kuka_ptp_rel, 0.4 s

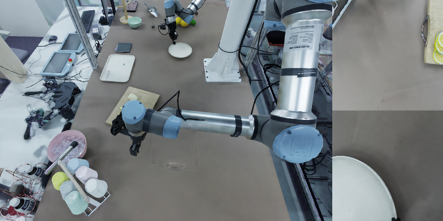R joints 38 -82 95 -51 132 40, 367 -305 36, -17 31 -93, 46 -81 -35, 2. L joints -86 -90 -93 -99 -142 0, 518 742 226, 6 -12 -99, -23 -97 10, 88. Camera 380 1120 1014, 3 -58 -81, -100 -4 0

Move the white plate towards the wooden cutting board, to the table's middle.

R: PTP_REL {A1 0.73, A2 -0.48, A3 2.10, A4 -2.03, A5 0.58, A6 -0.61}
R: GRIP(0.3)
